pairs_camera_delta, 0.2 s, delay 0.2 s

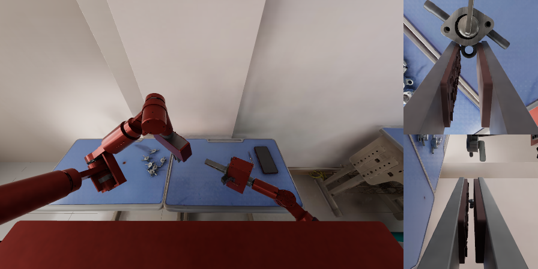R 28 119 582, -86 -32 39, -5 -71 -70, 3. L -104 104 596, 6 62 78, 76 49 -44, 11. Base. Head 0 48. Camera 637, 0 -67 -74

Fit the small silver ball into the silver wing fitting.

R: position x=-15 y=+0 z=-5 rotation rx=-13.9 ry=-5.7 rz=+6.2 grip=-3 | L: rotation rx=-0.1 ry=+0.0 rz=+0.0 grip=-11 | base forward=+0 left=+0 turn_left=+0.0 | head pan=+0.0 tilt=-0.1
